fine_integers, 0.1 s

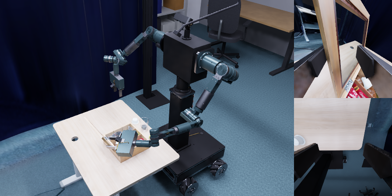R 424 -276 158, 0 0 -100, -1 -100 0, 79. L 748 225 194, 61 -76 -24, -70 -65 28, 52. Camera 1211 1300 1300, -46 -68 -56, -83 56 0
42367,-27607,15800,-31407,127,-3,7948,74813,22500,19397,19505,-6008,13297,5163

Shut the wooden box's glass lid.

42379,-27616,15800,-31411,140,-9,8000,73645,22485,19719,19266,-6592,13593,5176
